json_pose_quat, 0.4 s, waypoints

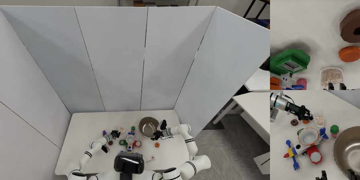R 354 -227 196, 18 54 -82, 84 -52 -16, 49. L 460 88 60, 60 -48 -64, 63 78 0, 17. Camera -84 -34 1295, 66 -4 -75, -4 -100 1
{"right": {"position": [0.354, -0.227, 0.196], "rotation": [0.208, -0.846, -0.441, -0.216], "gripper": 0.049}, "left": {"position": [0.460, 0.088, 0.060], "rotation": [0.402, 0.301, 0.853, -0.142], "gripper": 0.017}}

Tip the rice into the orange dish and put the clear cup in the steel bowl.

{"right": {"position": [0.354, -0.228, 0.196], "rotation": [0.208, -0.846, -0.442, -0.216], "gripper": 0.050}, "left": {"position": [0.460, 0.087, 0.102], "rotation": [0.401, 0.302, 0.854, -0.139], "gripper": 0.000}}
